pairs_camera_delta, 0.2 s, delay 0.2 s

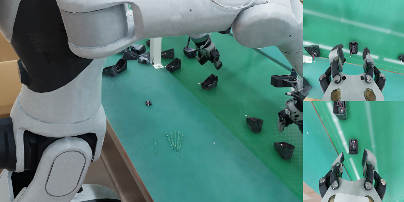R 399 78 1008, -4 61 79, 99 -6 9, 56. L 233 -144 1340, 40 57 72, 60 43 -67, 56. Camera 696, 0 -84 -54

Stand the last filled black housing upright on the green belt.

done
